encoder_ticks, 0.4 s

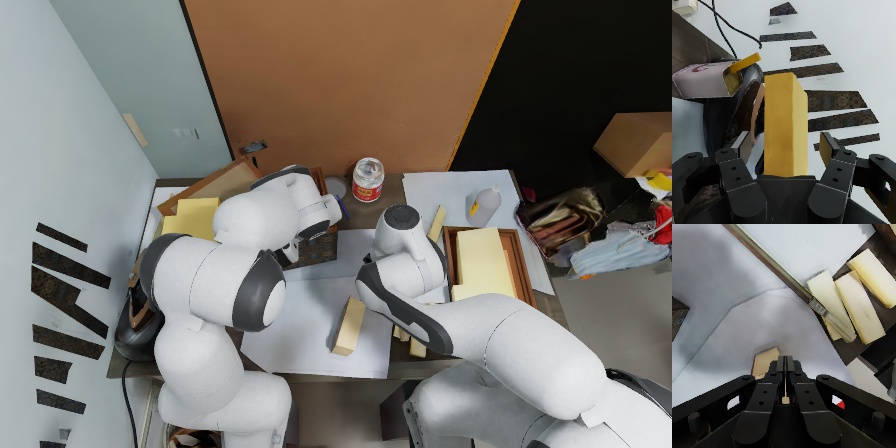R joints 20 -35 8 -164 6 128 23, 288 -101 214, -1 1 -100, -71 -71 0, 1. L joints -5 10 -18 -133 48 75 75, 354 313 248, -34 91 -23, 0 24 97, 62. Camera -95 49 1165, 51 -3 -86, -4 -100 1
2276,1645,2138,184,2120,3510,2305,1,1988,2158,1843,531,2597,2904,2901,62

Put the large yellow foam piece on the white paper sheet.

2293,1642,2130,176,2138,3513,2267,41,1988,2158,1843,531,2597,2904,2901,62
